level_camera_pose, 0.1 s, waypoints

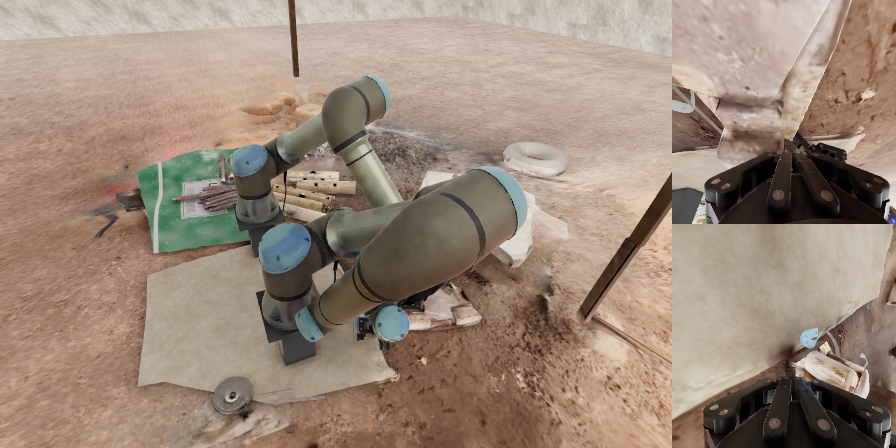R 141 896 656, 5 82 57, 2 -57 82, 0. L 185 850 688, -62 77 -16, 17 -7 -98, 0. Camera 732, 0 60 80, 100 0 0
R535724414505582557502443582000 L546713422438577484517493402000

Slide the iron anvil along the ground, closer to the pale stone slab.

R534724417502582557504443582000 L545712425439578487514494401000
